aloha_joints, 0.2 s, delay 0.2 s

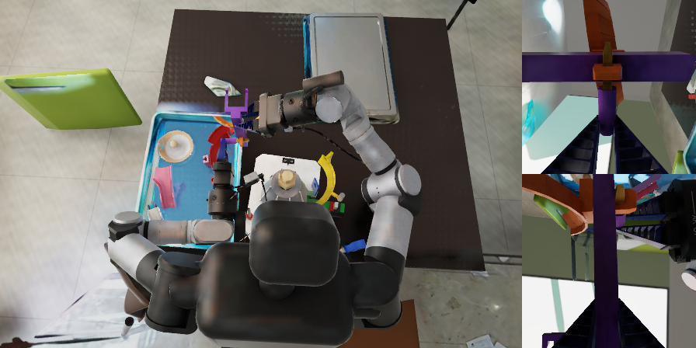R joints -81 -36 34 -76 -106 67 44, 452 117 433, 4 85 -53, -99 -2 -12, 22. L joints -36 53 -74 -129 -60 89 80, 441 165 319, 99 -1 12, 12 -3 -99, 17. Camera -47 22 1341, 35 2 -94, 4 -100 -1
[-0.636, 0.925, -1.296, -2.256, -1.051, 1.551, 1.396, 0.16, -1.412, -0.625, 0.588, -1.326, -1.844, 1.165, 0.761, 0.21]

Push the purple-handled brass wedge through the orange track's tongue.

[-0.621, 0.901, -1.274, -2.254, -1.055, 1.539, 1.420, 0.00, -1.412, -0.626, 0.588, -1.325, -1.844, 1.166, 0.761, 0.00]
